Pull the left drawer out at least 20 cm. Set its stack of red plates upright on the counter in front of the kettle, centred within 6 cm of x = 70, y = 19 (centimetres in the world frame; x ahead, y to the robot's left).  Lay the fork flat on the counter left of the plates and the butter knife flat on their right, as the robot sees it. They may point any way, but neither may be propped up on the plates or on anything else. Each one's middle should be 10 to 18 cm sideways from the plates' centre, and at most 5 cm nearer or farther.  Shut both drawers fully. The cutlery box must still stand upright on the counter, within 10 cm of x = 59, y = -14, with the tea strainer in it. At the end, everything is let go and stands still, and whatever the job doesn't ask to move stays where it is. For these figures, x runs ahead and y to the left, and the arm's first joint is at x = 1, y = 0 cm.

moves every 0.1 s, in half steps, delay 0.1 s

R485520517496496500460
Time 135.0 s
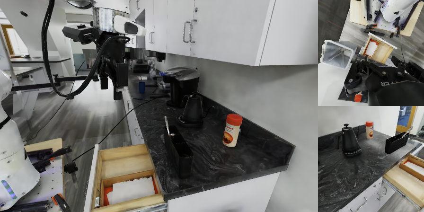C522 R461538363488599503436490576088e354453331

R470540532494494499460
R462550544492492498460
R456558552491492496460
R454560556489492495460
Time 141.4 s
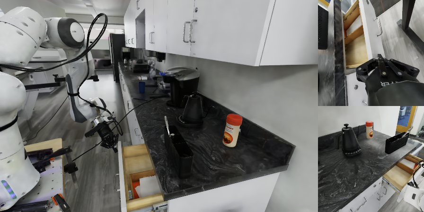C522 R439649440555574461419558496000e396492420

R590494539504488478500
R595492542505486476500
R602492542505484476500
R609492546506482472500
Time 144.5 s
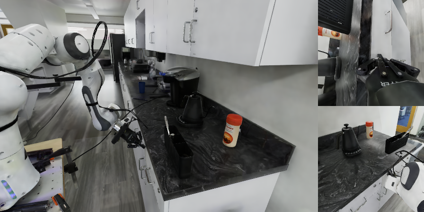C522 R478650451580555477441579482007e397507425

R470486561511486494522
R453488564512486497513
R441490561513486500505
R435494569514484502500
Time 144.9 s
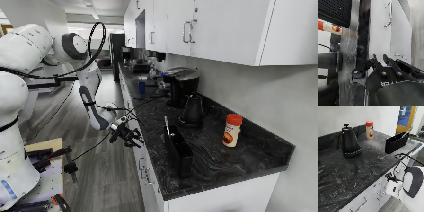C522 R473650457582555483443580481034e394507426

R434496575515484505500
R442498579516484508500
R452500586517484510500
R460502592517482510500
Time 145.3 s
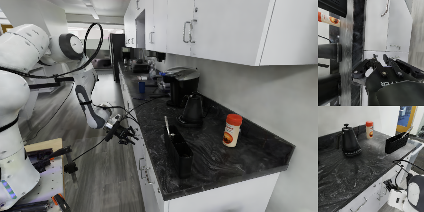C522 R463651469582557494443580481034e389507427

R468502593518482508500
R469506596518482508500
R467512599518482508500
R467516599518482508500
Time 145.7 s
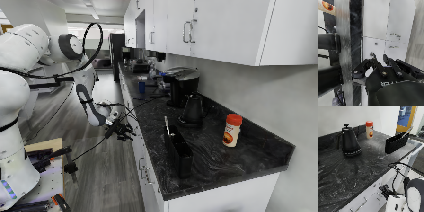C522 R457650481580560506441579482034e389508427

R467522599518482508500
R470522594516482508500
R472522584515484507500
R477520573513486506500
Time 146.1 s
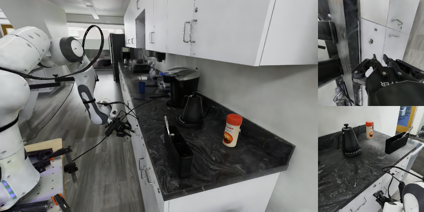C522 R453652494576562517440578482034e388510428

R484516554511490505500
R487514547509492504500
R490514541509492504500
R488512541508492506500
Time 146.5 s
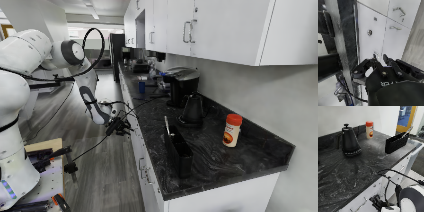C522 R450653501574563523440578482034e388513429

R490512537506494505500
R491510533506494505500
R492510532507494503500
R490510531507494503500
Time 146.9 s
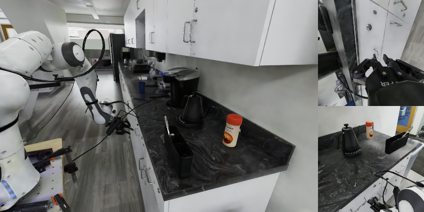C522 R449654505573563526439577482034e388515429

R491510529506496505500
R493510525505496504500
R495508520505498504500
R498508514
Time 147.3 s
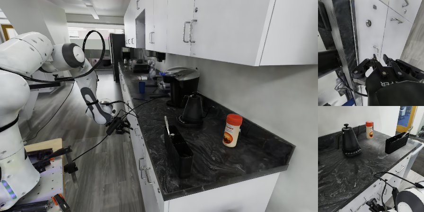C522 R448654507572563528439577482034e388516429

R497508512
R498508510
R498506510
R500506509
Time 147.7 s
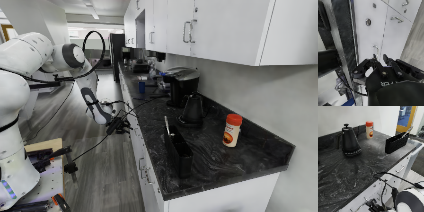C522 R448654508572563529439577483034e388516429

R501504507
R501504503
R499502502
hold
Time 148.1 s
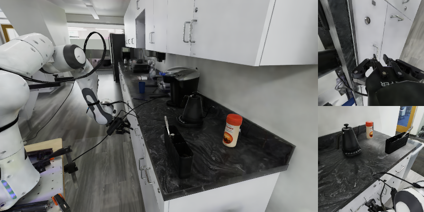C522 R448655509571564530438577483034e389517429

hold
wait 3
R517512506
R532528512
R546542519
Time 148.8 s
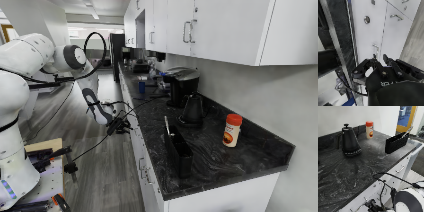C522 R448656509571564530438577484034e390518429

R554554522
R547550522
R538544522
R522528519
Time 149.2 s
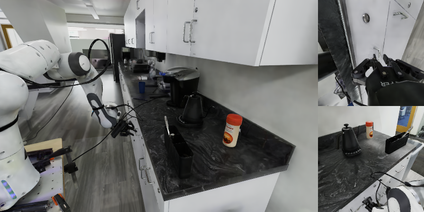C522 R455661511571564530438577485034e394525429

R510516516
R501508512
R498504508
R497502505
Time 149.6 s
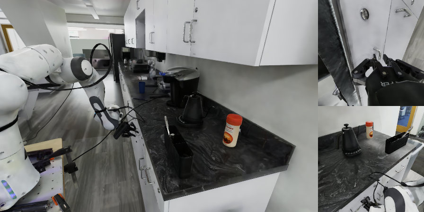C522 R457664513571563531438577485034e396530429

hold
R501502498497500501465
R502502496498500499465
R502502496498500499468
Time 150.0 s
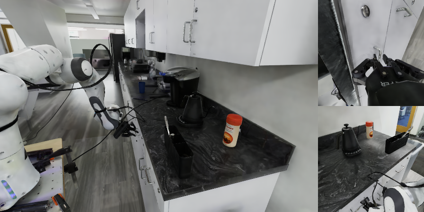C522 R457664513571564530438577483027e396530429

R501502498500500500478
R500500500500500500487
R500500500500500500491
R500500500500500500491
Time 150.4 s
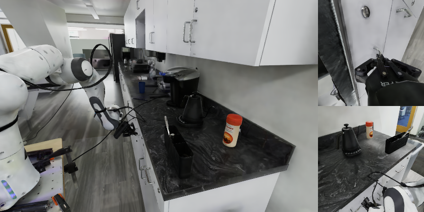C522 R457664513571564530438577483009e395530429

R500500500500500500491
R473500492
R443500485
R431500482
R404500474
R381500467
R367500463
R357500461
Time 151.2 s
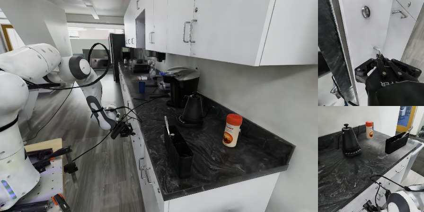C522 R451664511572563529439577483009e392528430

R354500459
R359500462
R359500462
R361500462
